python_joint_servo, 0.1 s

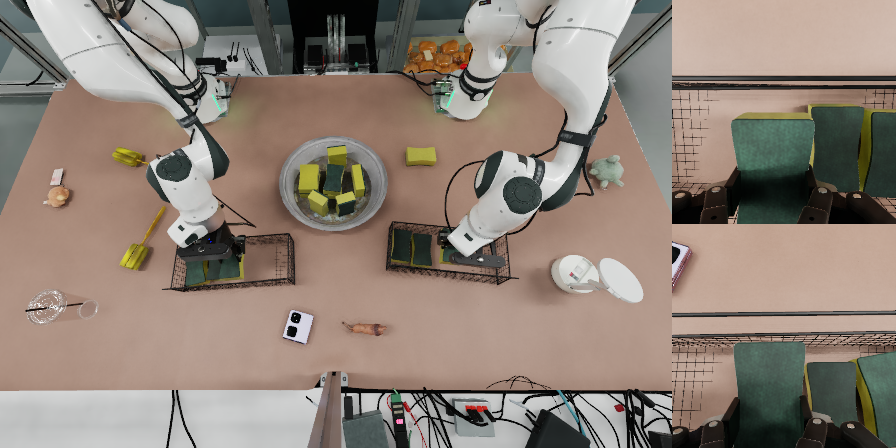R joints 6 26 13 -116 -28 159 37, 641 -305 106, 35 2 -94, 8 -100 1, 51. L joints -8 25 -9 -110 6 136 -13, 607 365 110, 0 0 -100, -12 -99 0, 52. Camera 829 25 931, -34 -1 -94, 0 100 -1
right.servo_j([0.104, 0.446, 0.227, -2.024, -0.486, 2.771, 0.647])
right.gripper.move(0.051)
left.servo_j([-0.144, 0.434, -0.151, -1.919, 0.111, 2.380, -0.233])
left.gripper.move(0.052)

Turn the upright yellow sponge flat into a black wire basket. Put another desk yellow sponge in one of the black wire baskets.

right.servo_j([0.150, 0.545, 0.166, -2.012, -0.543, 2.853, 0.703])
right.gripper.move(0.011)
left.servo_j([-0.154, 0.552, -0.139, -1.892, 0.139, 2.475, -0.253])
left.gripper.move(0.011)
